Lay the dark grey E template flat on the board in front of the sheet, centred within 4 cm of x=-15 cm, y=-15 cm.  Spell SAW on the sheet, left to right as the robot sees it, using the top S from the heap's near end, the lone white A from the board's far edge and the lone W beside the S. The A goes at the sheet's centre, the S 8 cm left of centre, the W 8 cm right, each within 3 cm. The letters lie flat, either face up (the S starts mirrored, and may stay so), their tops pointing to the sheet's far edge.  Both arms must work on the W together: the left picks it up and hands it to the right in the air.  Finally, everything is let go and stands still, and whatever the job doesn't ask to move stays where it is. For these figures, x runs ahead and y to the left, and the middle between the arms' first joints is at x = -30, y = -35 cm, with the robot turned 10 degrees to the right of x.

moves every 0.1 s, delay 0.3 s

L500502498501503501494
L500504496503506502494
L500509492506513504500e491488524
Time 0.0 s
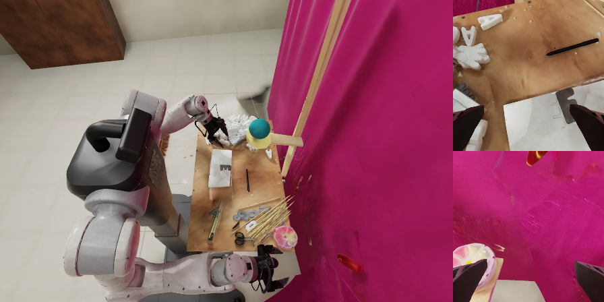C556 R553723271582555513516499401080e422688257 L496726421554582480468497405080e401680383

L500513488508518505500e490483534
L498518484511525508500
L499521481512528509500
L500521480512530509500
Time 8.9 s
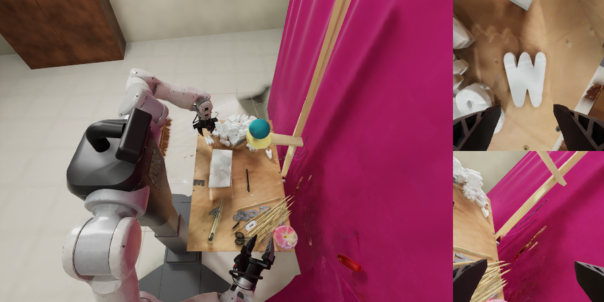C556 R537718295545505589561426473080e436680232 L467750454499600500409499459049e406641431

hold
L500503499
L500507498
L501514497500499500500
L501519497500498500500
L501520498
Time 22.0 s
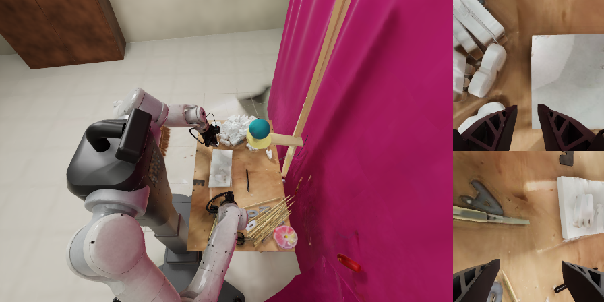C556 R501739337494586551508449586056e474666233 L483750432540592497492500400019e390661406

hold
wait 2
L499500503500504500528
L498500506500508500528
L493503515501515501517
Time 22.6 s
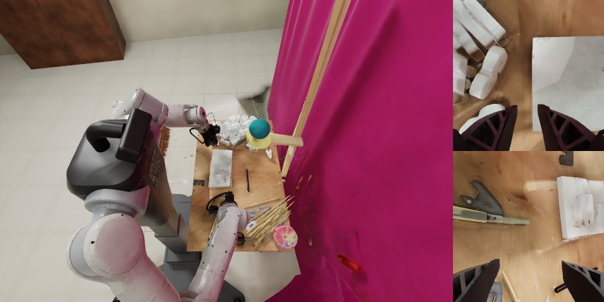C556 R501739337494586551508449586056e474666233 L483750432540591497492501400019e390661407

L490504521501522501500
L486505528501529501500
L484506532500534501500
L485506531501530502500
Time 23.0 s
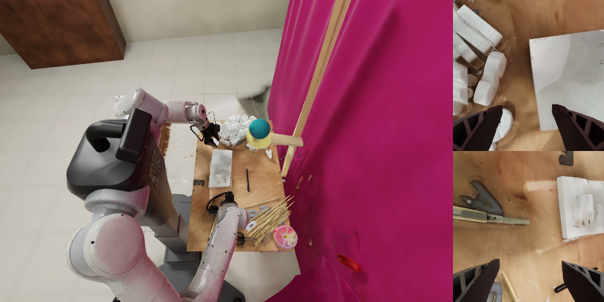C556 R501739337494586551508449586056e474666233 L483750435541591490475500403046e393657413

L488505528501525501500
L492503518500517501500
L494502514501510501500
L498501506501505501500
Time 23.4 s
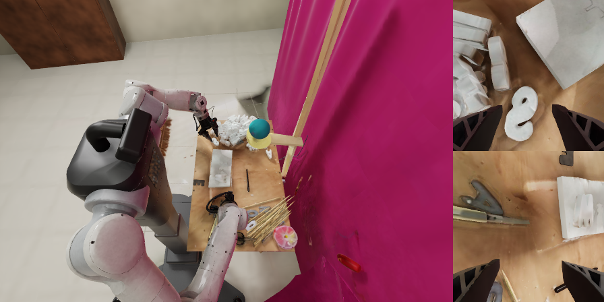C556 R501739337494586551508449586056e474666233 L479751445533590473436501423046e402649425

L498501503
L499501502
L498501501
hold
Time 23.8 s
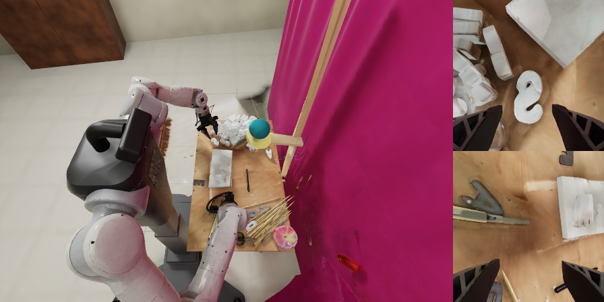C556 R501739337494586551508449586056e474666233 L477752449529591469426501433046e407648428

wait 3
L500503500
L501506499
L501511498
L502515498499500500500
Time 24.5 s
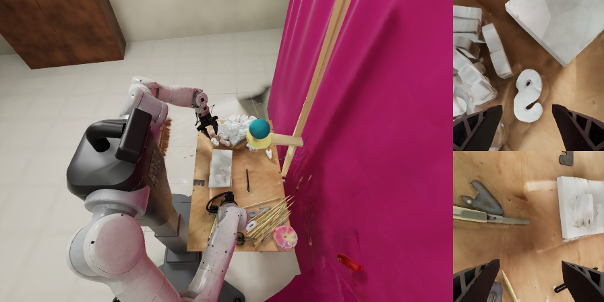C556 R501739337494586551508449586056e474666233 L477752450528591469426500433046e408648428

L501517497
L502515498
L502511499
L502507499
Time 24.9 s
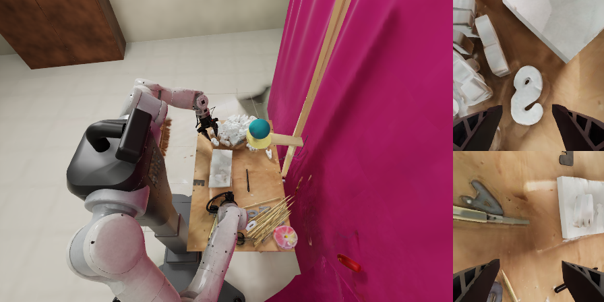C556 R501739337494586551508449586056e474666233 L477757449528591469426500433047e410650428

L501503499500500499472
L500501499500500499472
L500501500500500500483
L500501500499500500488
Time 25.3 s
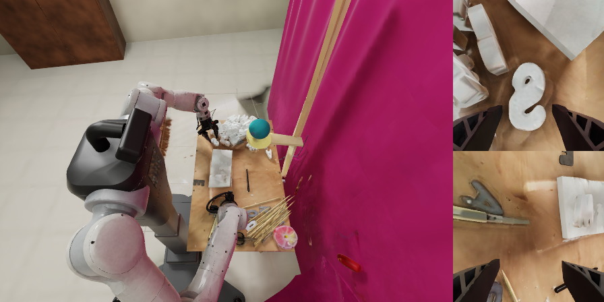C556 R501739337494586551508449586056e474666233 L477760449528591469426500433041e412653427

L500501499499500500488
L500501499500500500488
hold
hold
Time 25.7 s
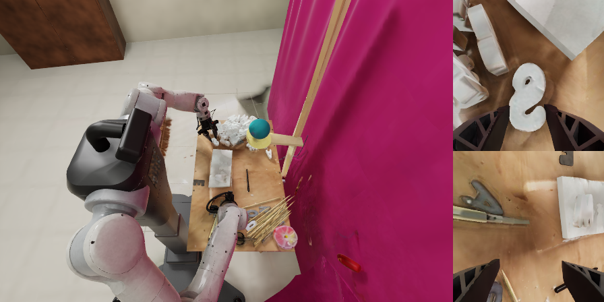C556 R501739337494586551508449586056e474666233 L477760449528591468425500433031e412653427

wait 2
L499496500
L499491500
L502482496500496500490
L505476492500492500490
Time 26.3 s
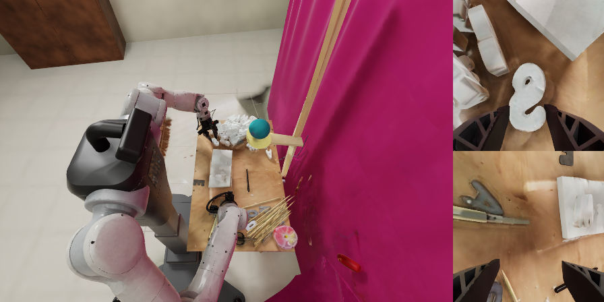C556 R501739337494586551508449586056e474666233 L477760449528591468426500433031e412653427

L509479479500484499490
L512484468500476499490
L514490454500469499490
L518494449500464499490
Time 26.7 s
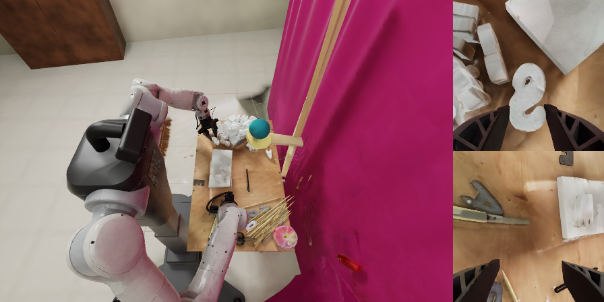C556 R501739337494586551508449586056e474666233 L479754446531591471433499426031e406650426

L517499452499469499490
L518501460499475498490
L514505475499485498490e498528464
L510509484499492498490e502519477
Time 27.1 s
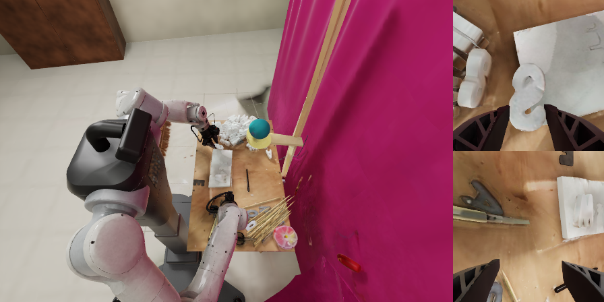C556 R501739337494586551508449586056e474666233 L483752430539592489474500404031e393656413

L505508497500496499490
L502507499
L501503502500500499516
L502500501500500499516
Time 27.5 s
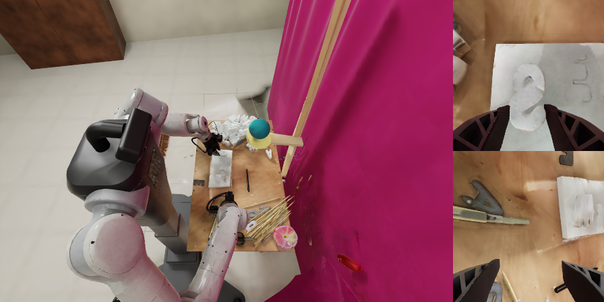C556 R501739337494586551508449586056e474666233 L487755420542591497493500400031e391666400

L500499501500500500512
hold
hold
L501499502
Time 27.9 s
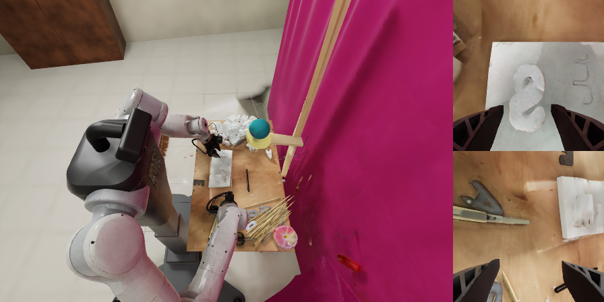C556 R501739337494586551508449586056e474666233 L487757420542591497494499400045e392667400

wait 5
L500496500
L501491500
L506487500503507500500
L511485500506513499500
L521489500511523499529
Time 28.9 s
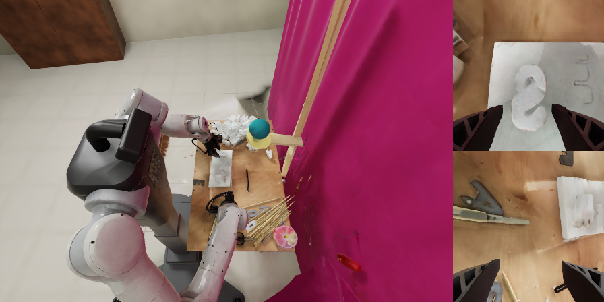C556 R501739337494586551508449586056e474666233 L487756420542591497494499400046e392666401

L526494499514530499529
L532498499516535499517
L533502499517537500500
L535502499518538500500
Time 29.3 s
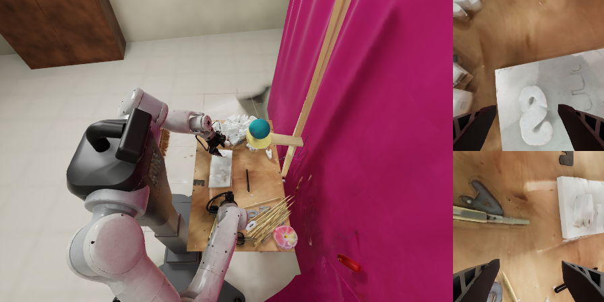C556 R501739337494586551508449586056e474666233 L494751421542591497471511405065e396662410

L535502500518538499500
L535502500517538499500
L534502501517538500500
L536501501517538499500
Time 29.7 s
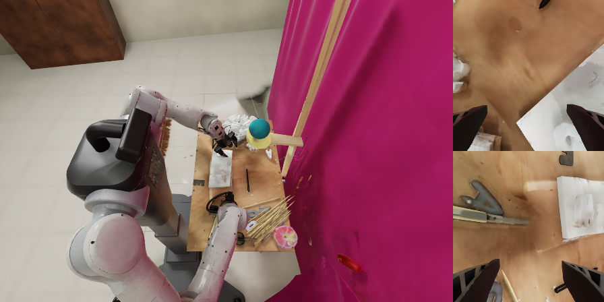C556 R501739337494586551508449586056e474666233 L507751421542591498428532439074e411656424

L537500501517537498500e532507499
L537500501517537499500e530510496
L538501499517537499500
L538500499517536498500
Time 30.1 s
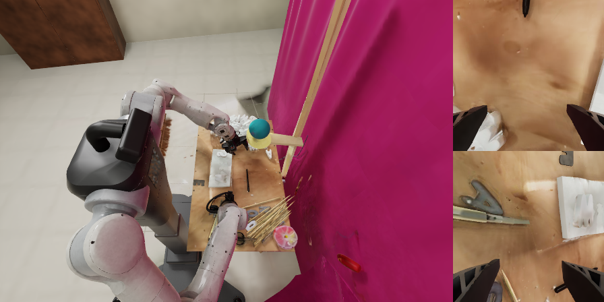C556 R501739337494586551508449586056e474666233 L521752422541591497409541496074e426653430

L538500498516536499500
L538501499516537499500
L539500500516537499500
L536501500516537499500
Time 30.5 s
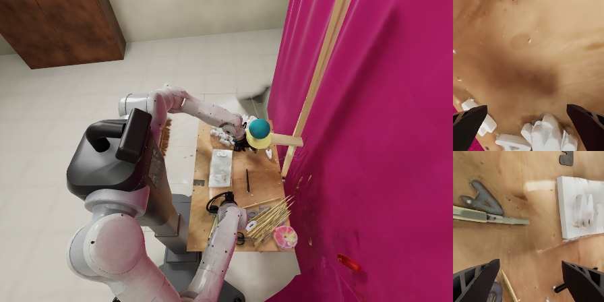C556 R501739337494586551508449586056e474666233 L535752422541591498423535554074e438657428

L537500499516537499500
L533500499515532500500
L530499499513529499500
L521500500509520500500
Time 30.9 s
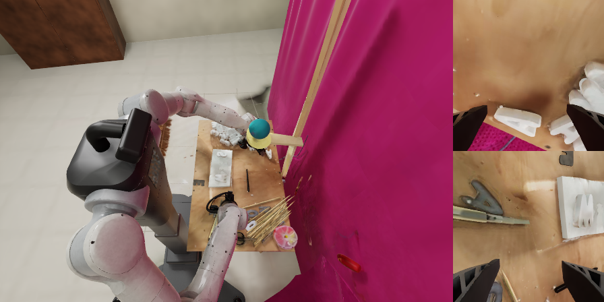C556 R501739337494586551508449586056e474666233 L550753423541591498466518592074e452658424

L513500501506512500500
L506500499503506500500
L501501499
L500501498
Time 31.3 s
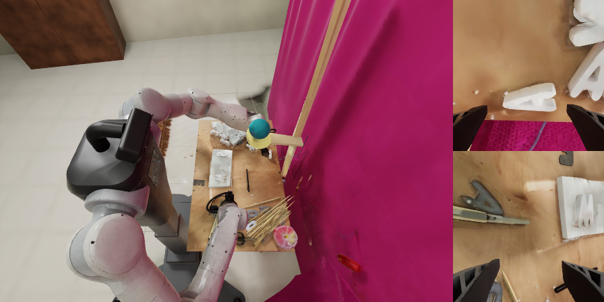C556 R501739337494586551508449586056e474666233 L560753423541591498501502600074e464656420

L500501498
L500501498
L499501498
hold
hold
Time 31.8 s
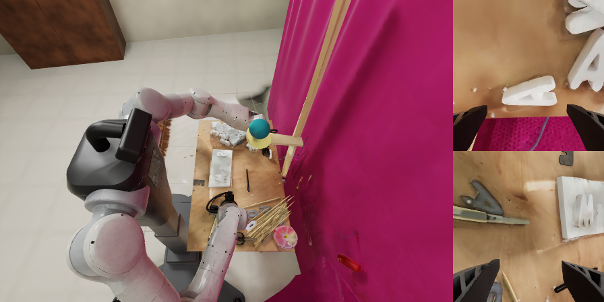C556 R501739337494586551508449586057e474666233 L561753423541591499504500600074e465655419

hold
hold
L502503500
L505505501
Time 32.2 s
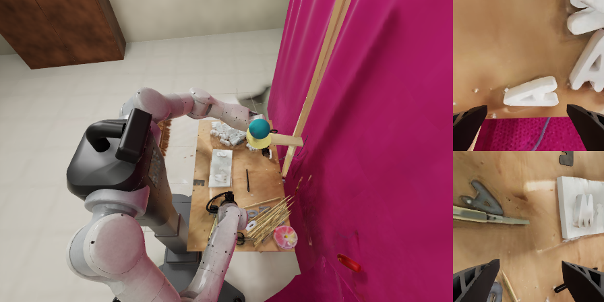C556 R501739337494586551508449586057e474666233 L561753423541591498504500600074e466656419

L508509501
L510512502
L507514501
L505514501
L503510502
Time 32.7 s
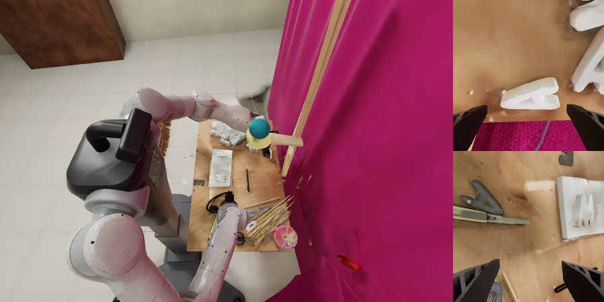C556 R501739337494586551508449586056e474666233 L563756423540591498504500600074e469657415

L501506501
L501502501500500500471
L501500500500501500471
L501499500500501499482
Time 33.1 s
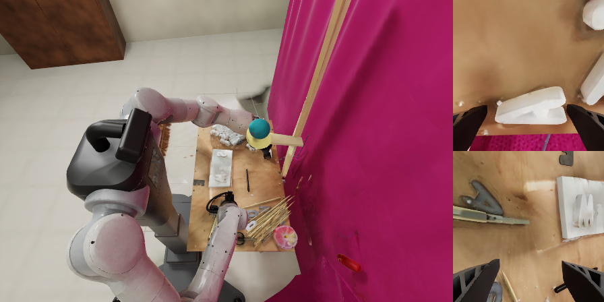C556 R501739337494586551508449586056e474666233 L565761423540592498504500600074e474659410

L501499501500500499486
L500500501500500500486
L500499501500499500486
hold
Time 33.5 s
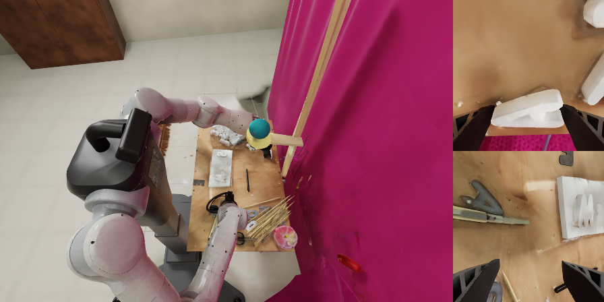C556 R501739337494586551508449586056e474666233 L565761423540591498505500600060e474659409

hold
L499501502
hold
hold
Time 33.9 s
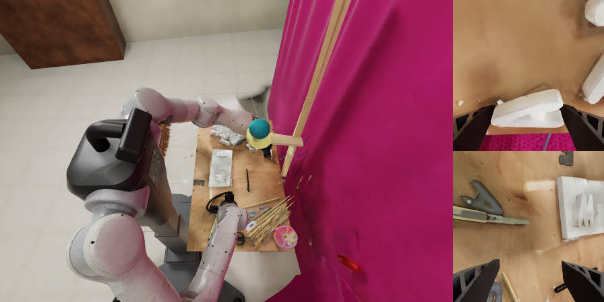C556 R501739337494586551508449586057e474666233 L565761423541591498504500600060e474659409

hold
hold
L500496499
L499492499
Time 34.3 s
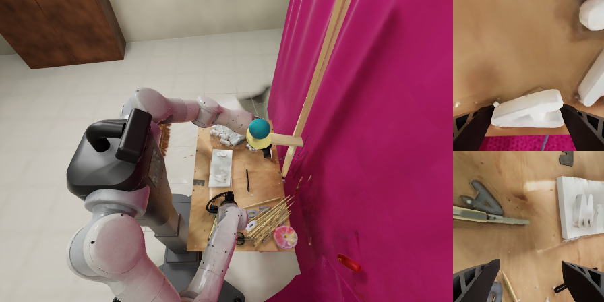C556 R501739337494586551508449586057e474666233 L565761424540591498504500600060e473659410

L489487501499496501490
L480485500498492502490
L463486497497484503490
L450489493496478504490
L438495489495474505490
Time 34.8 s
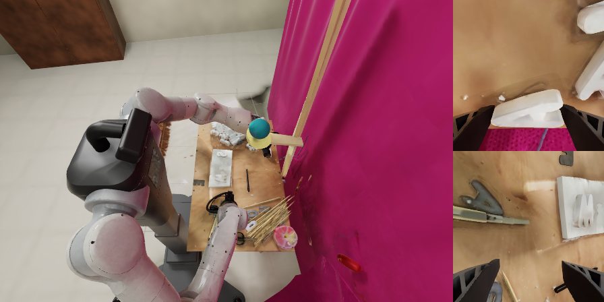C556 R501739337494586551508449586057e474666233 L562757423540592500500501600060e468658415

L434498487495470505490
L431499484497469504490
L432498482499469504490
L432499477501469503490
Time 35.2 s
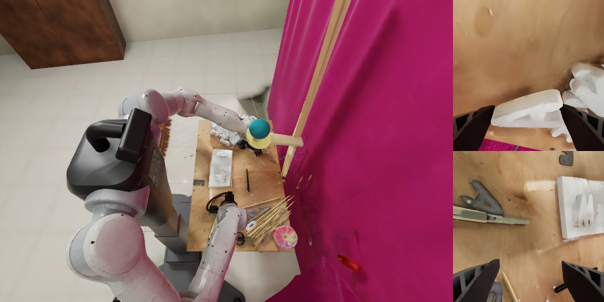C556 R501739337494586551508449586057e474666233 L542753421534594508464505593060e450658425

L435498474503468502490e468508496
L436499470504469501490e472515490
L440500468505470499490
L451505472504477499490
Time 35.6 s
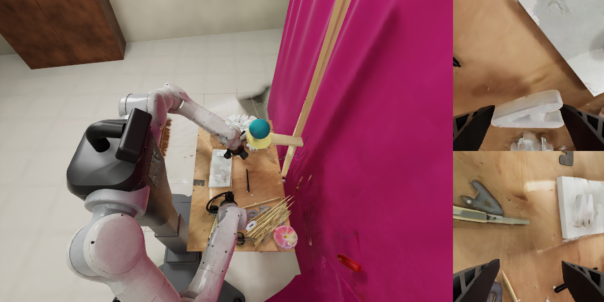C556 R501739337494586551508449586057e474666233 L516752415523595523424503565060e435657427

L462509476503482500490
L478512487502490500490
L489515491500496500490
L495512499
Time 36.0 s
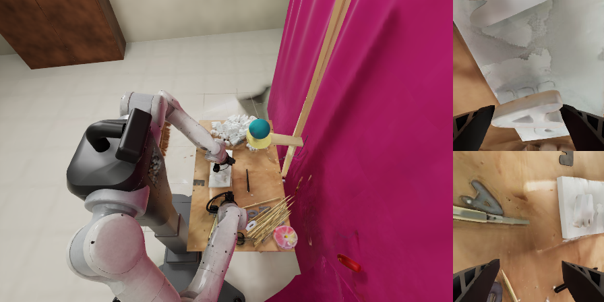C556 R501739337494586551508449586057e474666233 L494752405512592537405500531060e426663423

L498509499
L500504500500500500520e506498503
L500501500500500500520e507496505
L502499502501500500515
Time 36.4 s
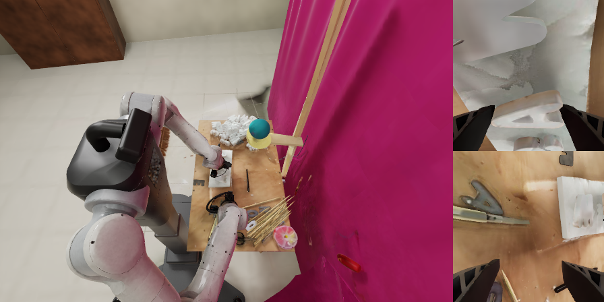C556 R501739337494586551508449586057e474666233 L490756402510592539403500524060e425667419

hold
hold
hold
hold
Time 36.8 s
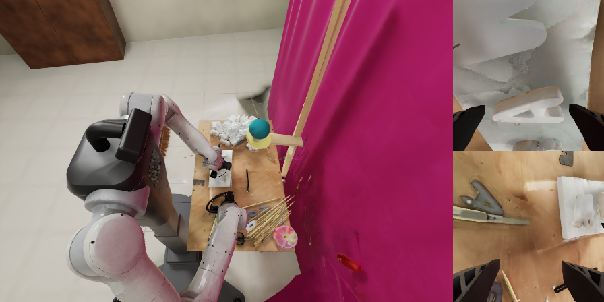C556 R501739337494586551508449586057e474666233 L490757402509592539403500524079e427666420

L500496500
L500492499
L499480501497500500500
L497470504495500501500
L495463510493501502500
L493461511491501502500e499450532
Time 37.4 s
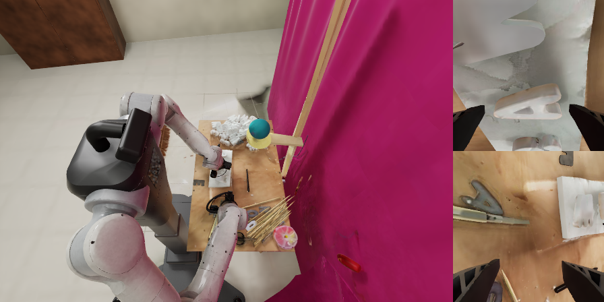C556 R501739337494586551508449586057e474666233 L489755401509592538403499524079e427664422

L496469512493501501500e502452527
L498478511495501501500
L497490505497500501500
L500496503
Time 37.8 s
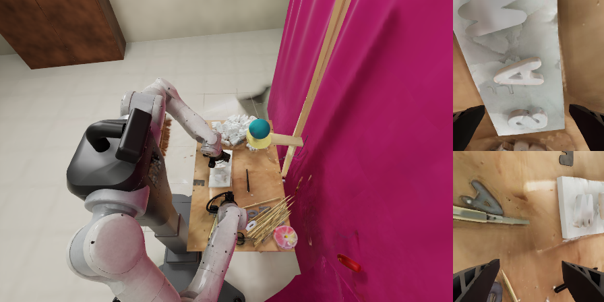C556 R501739337494586551508449586057e474666233 L487741404506596527403500524079e426651431

hold
hold
hold
hold
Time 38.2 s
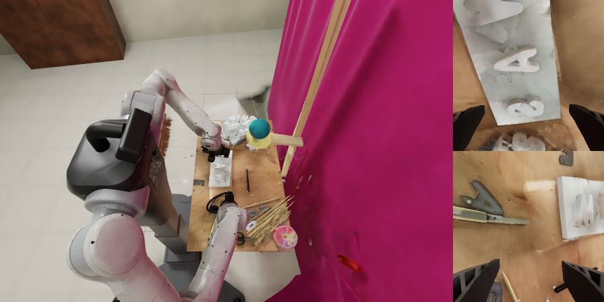C556 R501739337494586551508449586057e474666233 L487737406506597524403500524079e426643435

hold
hold
hold
hold
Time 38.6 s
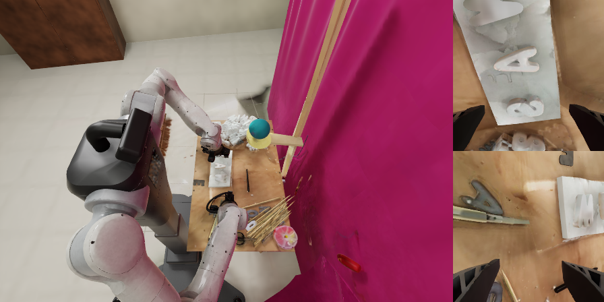C556 R501739337494586551508449586057e474666233 L486737406506597524403500524079e426643435

hold
hold
hold
hold
